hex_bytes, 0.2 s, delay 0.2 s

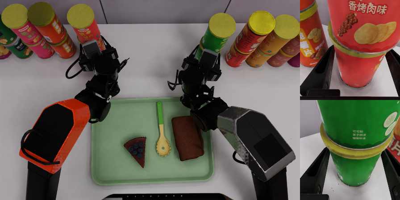R 183 777 343, 38 20 90, 92 2 -39, 66. L -185 776 374, -39 20 90, 92 0 40, 66. Camera 845, 0 97 24, 100 0 0

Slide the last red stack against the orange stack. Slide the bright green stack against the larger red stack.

80684581D7DA7FE8085AF80A7BC82882F7EF7FA596
